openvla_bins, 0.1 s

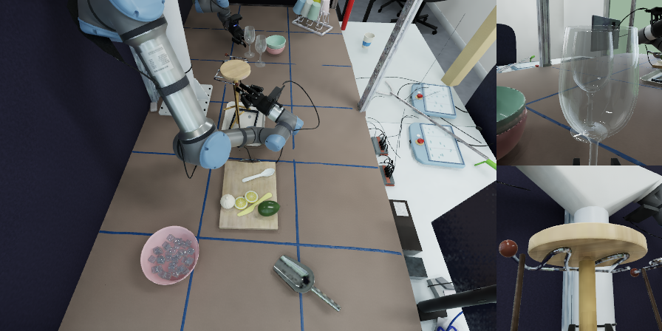R -36 -348 1136, -82 -57 3, 51 -71 49, 30. L -8 -810 1698, 56 80 -24, -82 47 -32, 31. Camera 1001, 0 -57 -82

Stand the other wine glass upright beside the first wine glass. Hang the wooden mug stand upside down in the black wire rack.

133 131 128 128 128 128 88 123 121 130 128 128 128 93
